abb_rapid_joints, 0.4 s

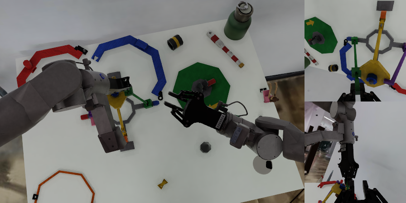R joints 59 69 -104 -116 22 -41 -25, 377 -59 258, 52 82 25, 73 -57 37, 17. L joints -118 37 120 -101 4 -23 -45, 452 50 205, 25 -33 -91, 1 94 -34, 9. Camera 156 33 960, 31 -6 -95, -21 -98 0
T_ROB_R: MoveAbsJ [59.1,68.9,-104.2,-115.6,22.2,-41.1,-25.1], vmax, fine, tool0;
T_ROB_R: g_MoveTo 17.3;
T_ROB_L: MoveAbsJ [-117.7,36.6,119.6,-101.3,4.3,-23.5,-45.0], vmax, fine, tool0;
T_ROB_L: g_MoveTo 8.8;

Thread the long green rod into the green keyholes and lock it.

T_ROB_R: g_MoveTo 18.2;
T_ROB_L: MoveAbsJ [-117.4,36.7,119.7,-101.9,5.1,-22.5,-44.6], vmax, fine, tool0;
T_ROB_L: g_MoveTo 0.0;
